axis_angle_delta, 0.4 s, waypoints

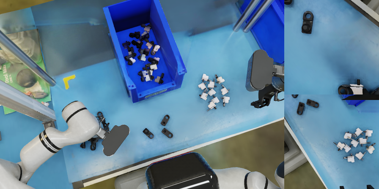R 216 -348 192, 0 0 -100, 86 -51 0, 47. L 273 164 29, 0 0 -100, -60 80 0, 21. Camera 134 53 908, 26 -8 -96, -30 -95 0

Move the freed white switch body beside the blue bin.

right position: 0.0 0.1 0.0; rotation: -0.55 0.38 -0.75 0.2; gripper: 4.5
left position: 0.2 -0.1 6.4; rotation: 0.26 -0.86 0.43 0.2; gripper: 0.0
